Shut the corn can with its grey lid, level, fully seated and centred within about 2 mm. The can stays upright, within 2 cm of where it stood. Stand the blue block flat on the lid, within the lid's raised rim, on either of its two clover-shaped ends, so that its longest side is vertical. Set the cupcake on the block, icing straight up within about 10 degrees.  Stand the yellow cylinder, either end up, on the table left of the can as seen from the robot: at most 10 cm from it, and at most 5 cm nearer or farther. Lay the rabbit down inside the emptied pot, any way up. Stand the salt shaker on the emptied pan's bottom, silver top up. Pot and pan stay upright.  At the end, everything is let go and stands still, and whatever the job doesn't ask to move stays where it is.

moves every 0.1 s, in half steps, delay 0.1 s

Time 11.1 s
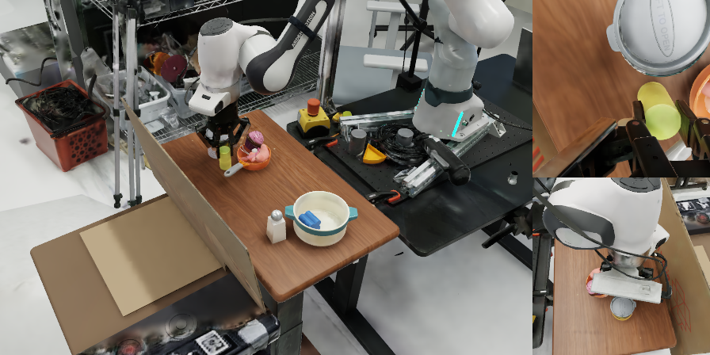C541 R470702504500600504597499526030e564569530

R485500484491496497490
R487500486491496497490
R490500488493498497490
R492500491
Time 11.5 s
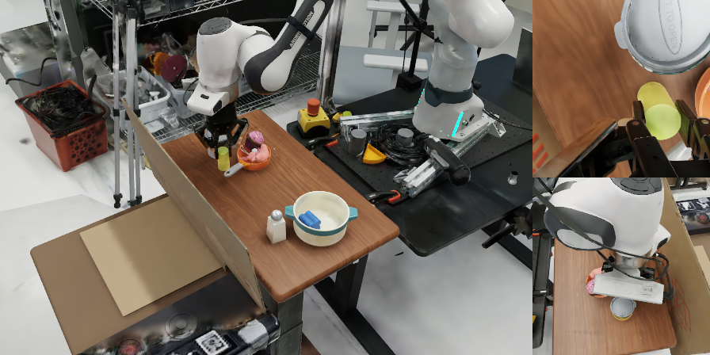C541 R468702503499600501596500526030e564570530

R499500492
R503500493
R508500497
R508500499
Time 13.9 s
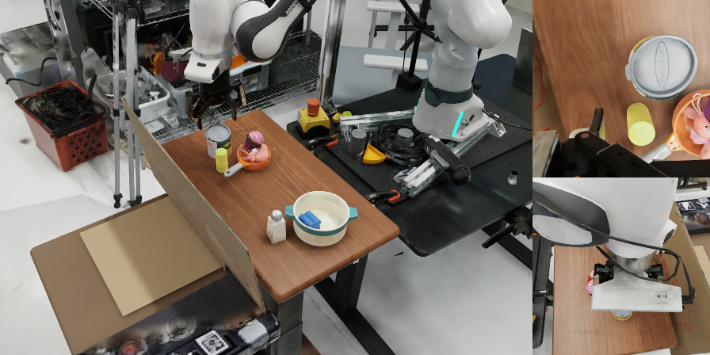C541 R466687514499600504591499542089e569564536

R497516529509488506500
R493516528507490507500
R489516526507492507500
R487518527508492509500
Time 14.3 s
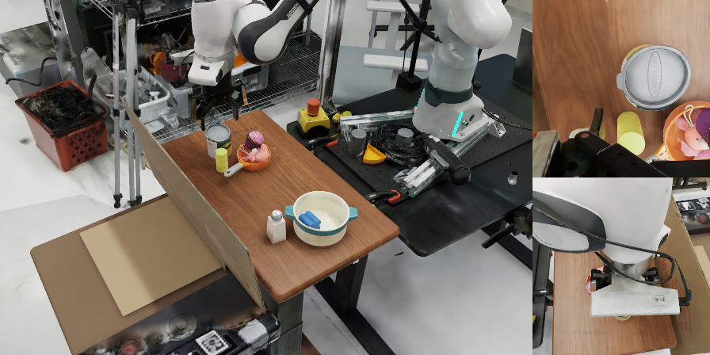C541 R467689516500600506589498546089e568564536

R486514523508492509500
R487514521506492509500
R487512519505494507500
R489508518505494507500
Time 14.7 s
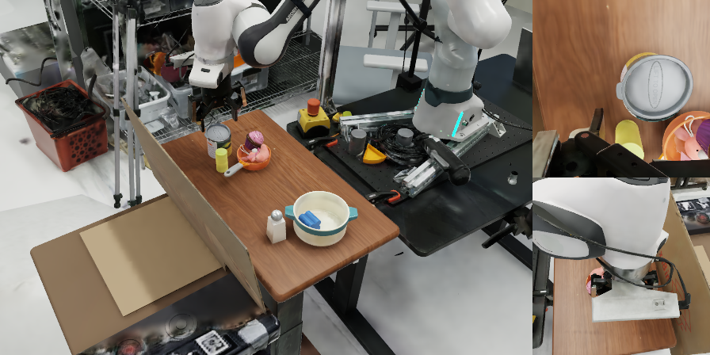C541 R466691518499600507588498548089e567565536

R489504516505496507500
R488502514505496507500
R490500512505496507500
R490500512505496507500
R490500512505498507500
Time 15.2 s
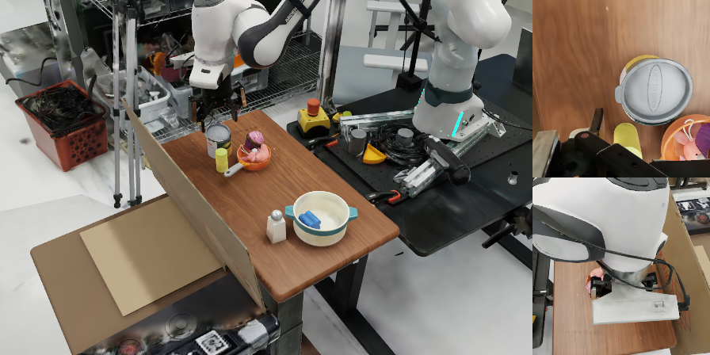C541 R466691518498600507587498549089e567565536

R492502510505498507500
R497502507
hold
hold
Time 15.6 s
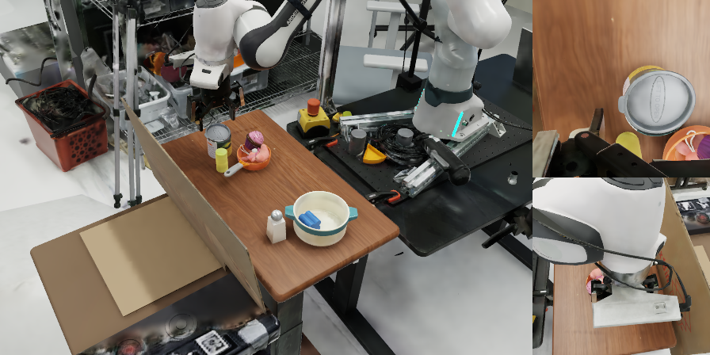C541 R465692520496599509586499550089e567565536

R502498498
R502496498
R502496500
R502496502
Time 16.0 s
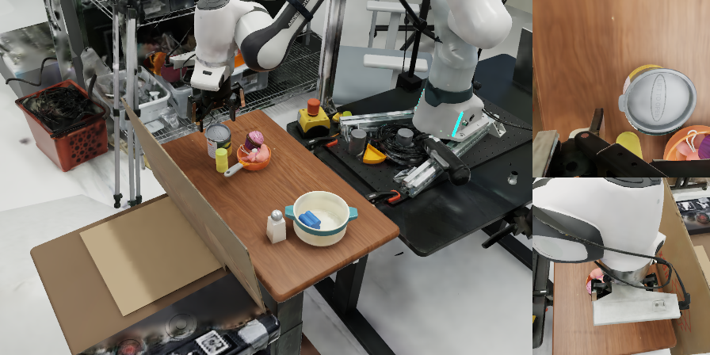C541 R465692519495599509587499550089e567565536

R502496502
R502496502
R502496500
R502496500
R502508502
R502518502
R501526504
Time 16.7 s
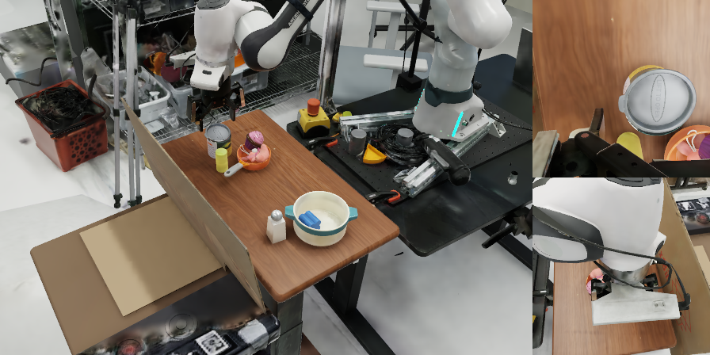C541 R465692520495599510587499549089e567565536

R499528504
R494530503
R492528503
R490530502
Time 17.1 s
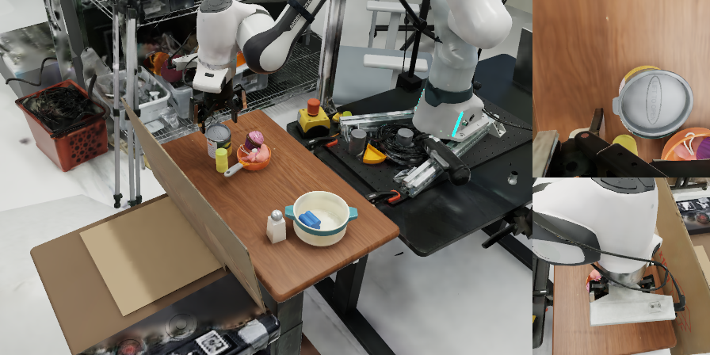C541 R466694520495599510587499549089e567565536

R490530502
R490530502
R490526500
R490522500
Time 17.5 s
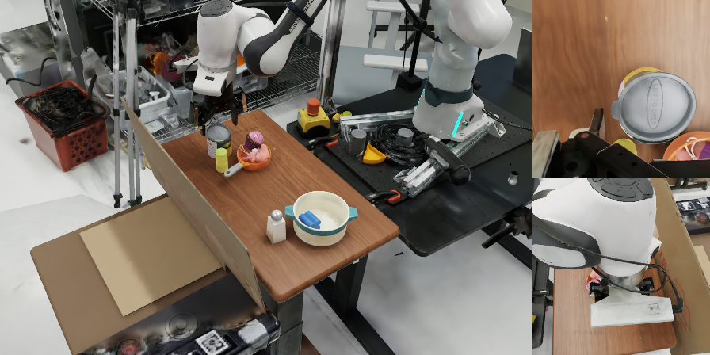C541 R466696520495599510587499549089e566566536

R490518500
R490514500
R490514500
R490512500
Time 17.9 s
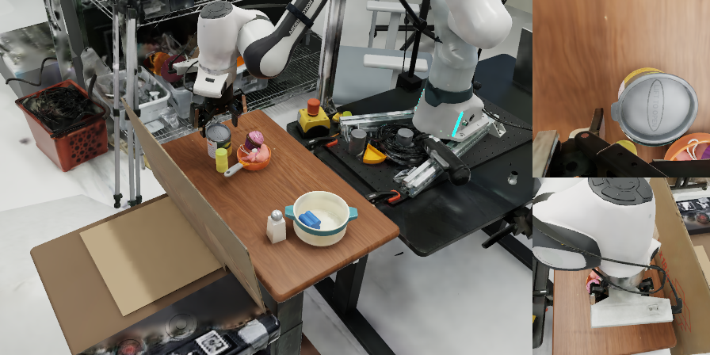C541 R466697520495599510587499549089e566567536

R490510500
R490506500
R490500500
R494498499
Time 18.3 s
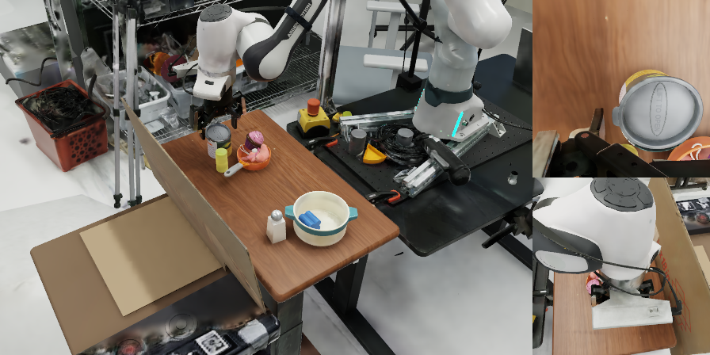C541 R465699521495599510587499549089e565568535

hold
hold
hold
R504500499
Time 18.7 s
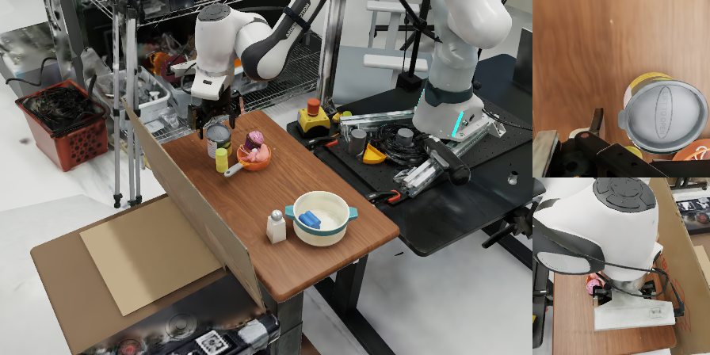C541 R464699520495599509587500549089e564568536

R504500499
R504500499
R504500499
R504500499
R504500499
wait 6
R500498500500500498460
R500498500500500498460
R500498500500500500463
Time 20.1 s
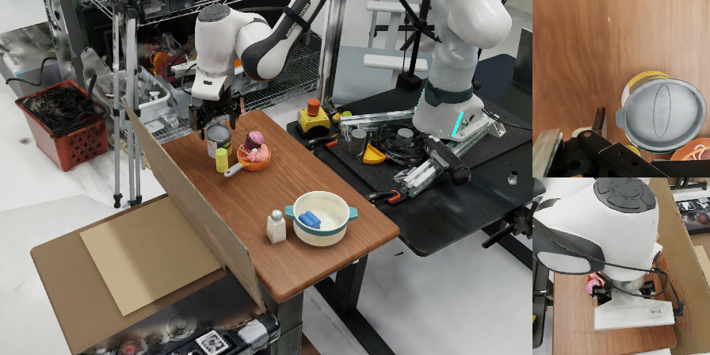C541 R465699521496599510587499549075e564568536

R498498498498500500474
R500498498498500500479
R500498498498500500479
R501496496498500500479
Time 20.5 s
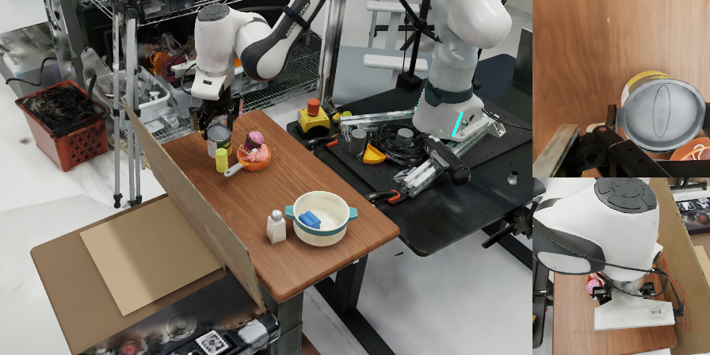C541 R465699521496599509587499549070e564568536

R503496493
R506496491
R508496488496500501490
R508496490
R511496492
